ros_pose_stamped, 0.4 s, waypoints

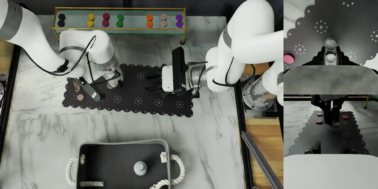R 43 -100 47, 1 94 -33, 100 -1 0, 39. L 47 38 45, 0 0 -100, -75 -66 0, 22. Camera -340 -81 978, 34 1 -94, 1 -100 -1
right_pose: {position: {x: 0.0432, y: -0.0998, z: 0.0465}, orientation: {x: -0.579, y: -0.575, z: -0.411, w: 0.406}}
right_gripper: {position: 0.0389}
left_pose: {position: {x: 0.0474, y: 0.0384, z: 0.0446}, orientation: {x: -0.911, y: 0.413, z: 0.002, w: 0.001}}
left_gripper: {position: 0.0219}

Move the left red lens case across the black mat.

right_pose: {position: {x: 0.0400, y: -0.1024, z: 0.0406}, orientation: {x: -0.582, y: -0.576, z: -0.408, w: 0.405}}
right_gripper: {position: 0.0401}
left_pose: {position: {x: 0.0410, y: -0.0157, z: 0.0438}, orientation: {x: -0.724, y: 0.690, z: 0.000, w: -0.003}}
left_gripper: {position: 0.0171}
